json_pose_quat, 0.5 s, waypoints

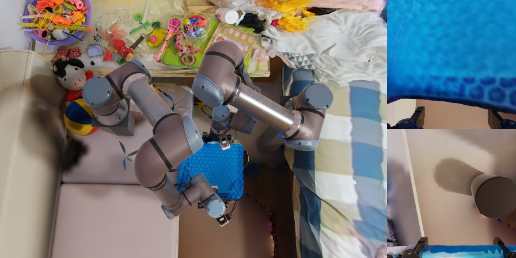R -97 -64 410, -30 2 -95, -9 -100 0, 88. L -394 -48 416, 8 0 -100, 4 -100 1, 87. Camera -435 43 2004, 26 1 -97, 2 -100 0
{"right": {"position": [-0.097, -0.064, 0.410], "rotation": [0.005, -0.987, 0.046, 0.152], "gripper": 0.088}, "left": {"position": [-0.394, -0.048, 0.416], "rotation": [0.002, 0.999, 0.022, 0.038], "gripper": 0.087}}

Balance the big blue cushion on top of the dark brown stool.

{"right": {"position": [-0.078, -0.079, 0.406], "rotation": [-0.001, -0.988, 0.009, 0.157]}, "left": {"position": [-0.367, -0.085, 0.408], "rotation": [-0.003, 0.997, 0.062, 0.044]}}
